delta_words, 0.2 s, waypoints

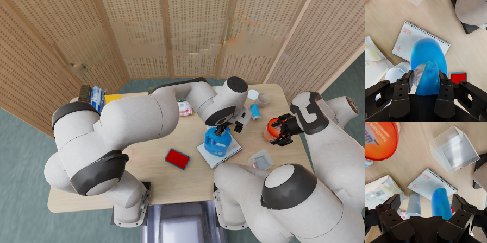R 404 872 389, -46 89 8, -27 -5 -96, 85. L 162 838 396, 0 100 0, -52 0 -85, 37. Camera 1102, -1 89 46, 100 1 0

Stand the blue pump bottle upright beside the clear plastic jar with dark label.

R away 1 tipright 1 L right 48 up 4 near 42 ccw 7 close 37
